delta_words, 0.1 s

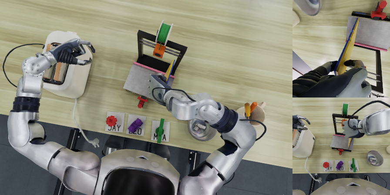R 71 583 135, 41 84 35, -90 31 32, 10, tips -6 85 130, -3 108 130, -11 81 86, -26 81 86, -39 85 77. L -168 574 232, 85 48 -24, 27 1 96, 31, tips 2 75 134, 1 120 134, 12 82 88, 27 82 88, 40 86 80. Camera 819, 2 98 17, 100 -2 0

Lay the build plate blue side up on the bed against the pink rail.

R left 6 up 1 away 5 tipnear 2 cw 1 tipright 6 close 10t500500500i500500500 L right 0 open 2t500500500i500499500
